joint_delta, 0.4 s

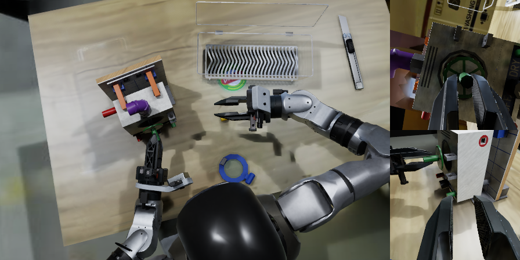R joints 0 -79 25 -17 62 -20 35, 237 -112 124, 45 87 -18, 89 -46 -1, 18. L joints -10 54 -60 -37 44 30 27, 245 36 106, 84 -54 9, -5 -24 -97, 11. Camera 100 19 931, 15 -8 -99, -46 -89 0

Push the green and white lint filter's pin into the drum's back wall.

R500500500500500500500501 L483475502524497505500489
